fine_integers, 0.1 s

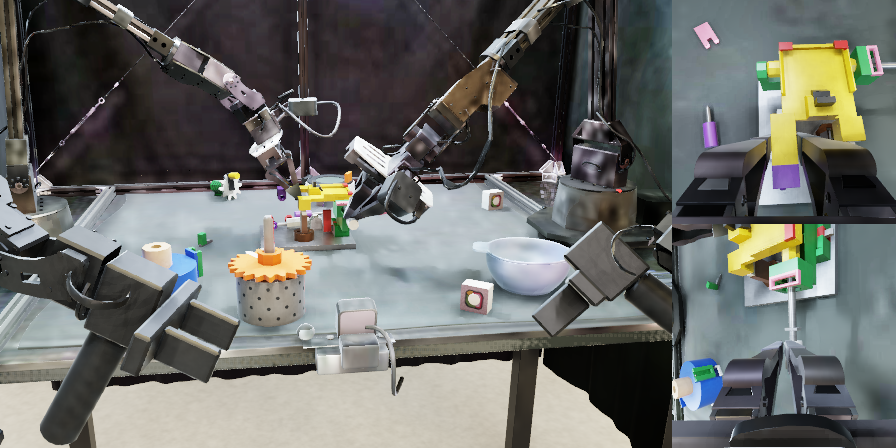R -64 -39 86, 33 59 -74, 0 -78 -62, 0. L 89 42 80, -2 -54 -84, -100 3 1, 16. Camera -1022 106 369, 95 -11 -30, -12 -99 0
-6367,-3862,8604,-24432,1437,-4105,0,8910,4199,7951,18631,-19199,5425,1584

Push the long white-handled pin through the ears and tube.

-5107,-4203,8307,-24522,1547,-4258,0,8912,4196,7948,18641,-19187,5428,0
